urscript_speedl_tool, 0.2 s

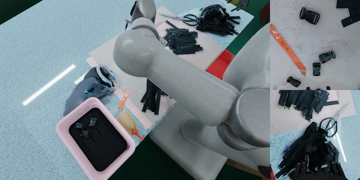R 547 623 786, -58 81 6, -42 -37 83, 45. L -21 715 568, -18 98 9, -45 0 -89, 40. Camera 795, 0 92 39, 100 0 0

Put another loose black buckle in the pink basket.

speedl(in_tool([0.000, 0.000, 0.000, 0.00, 0.00, 0.00]), a=5) # right
rq_move(86) # right
speedl(in_tool([0.029, 0.001, 0.074, 0.02, -0.03, 0.08]), a=5) # left
rq_move(105) # left
